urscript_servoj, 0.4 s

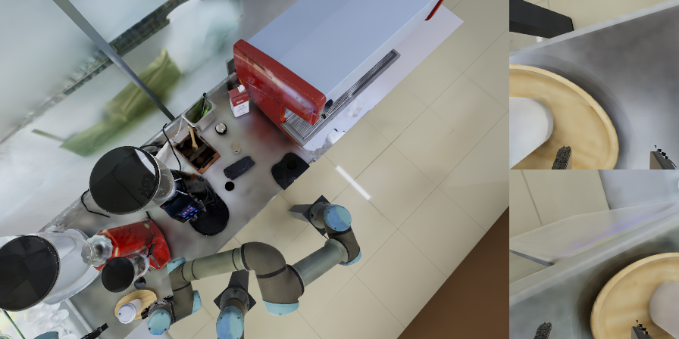R joints 155 -32 50 -136 -88 86, 273 585 88, 16 44 -89, 30 83 47, 54. L joints 138 -51 71 -89 -102 63, 365 849 94, -8 -41 -91, 19 89 -41, 53. Camera 297 -80 1177, 13 -12 -98, -67 -74 0
servoj([2.6984, -0.5511, 0.8694, -2.3711, -1.5372, 1.4970]) # right
rq_move(97) # right
servoj([2.4102, -0.8863, 1.2431, -1.5547, -1.7880, 1.0982]) # left
rq_move(100) # left

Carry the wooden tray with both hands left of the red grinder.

servoj([2.7025, -0.5844, 0.8954, -2.3635, -1.5390, 1.5007]) # right
rq_move(73) # right
servoj([2.4189, -0.8981, 1.2263, -1.5334, -1.7849, 1.1066]) # left
rq_move(75) # left
